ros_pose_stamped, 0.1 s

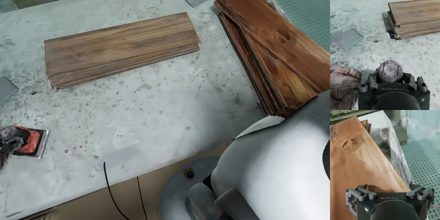R 86 -641 112, 74 -11 -67, -34 -91 -23, 102. L 532 495 141, 56 -31 -77, -48 -88 0, 63. Camera 88 198 823, 32 -22 -92, -56 -83 0
right_pose: {position: {x: 0.0861, y: -0.6407, z: 0.1117}, orientation: {x: -0.889, y: 0.209, z: -0.406, w: 0.033}}
right_gripper: {position: 0.1018}
left_pose: {position: {x: 0.5320, y: 0.4948, z: 0.1405}, orientation: {x: 0.911, y: -0.233, z: 0.329, w: 0.085}}
left_gripper: {position: 0.0627}

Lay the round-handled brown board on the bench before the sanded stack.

right_pose: {position: {x: 0.0837, y: -0.6239, z: 0.1106}, orientation: {x: -0.887, y: 0.220, z: -0.406, w: 0.028}}
left_pose: {position: {x: 0.5318, y: 0.4945, z: 0.1407}, orientation: {x: 0.912, y: -0.232, z: 0.329, w: 0.084}}
left_gripper: {position: 0.0216}
